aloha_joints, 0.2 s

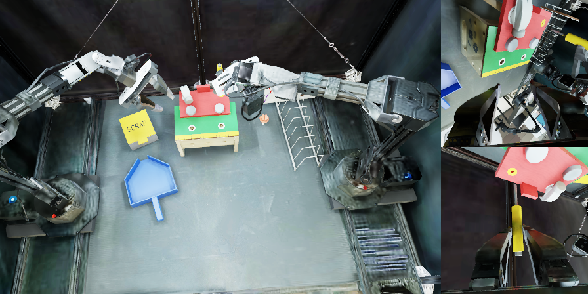R joints -26 1 6 -31 49 -131, 289 -61 262, 59 34 -73, -50 87 0, 15. L joints 52 -3 17 -46 61 -38, 220 110 238, -15 -69 -70, 34 -70 62, 44. Camera -287 -20 983, 42 -2 -91, -9 -100 -2
[0.904, -0.055, 0.290, -0.798, 1.065, -0.668, 0.75, -0.455, 0.023, 0.110, -0.535, 0.847, -2.288, 0.26]

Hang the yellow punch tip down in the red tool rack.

[0.904, -0.055, 0.290, -0.798, 1.065, -0.668, 0.75, -0.467, 0.017, 0.155, -0.568, 0.800, -2.263, 0.00]
